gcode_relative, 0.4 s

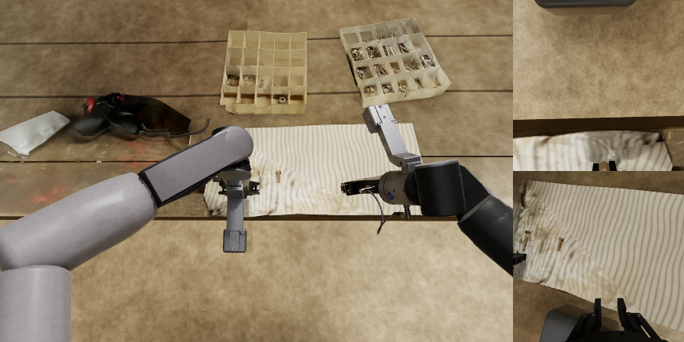R 505 -185 111, 40 28 -87, 24 -95 -20, 20. L 528 50 10, 16 0 -99, 0 100 0, 12. Camera 156 -7 858, 46 2 -89, 1 -100 -2

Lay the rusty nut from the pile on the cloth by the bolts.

T1 G91 G1 X0.0 Y0.0 Z0.0 A0.0 B0.0 C0.0 S19.6
T2 G91 G1 X0.9 Y0.5 Z15.4 A0.0 B-0.1 C-0.2 S22.2
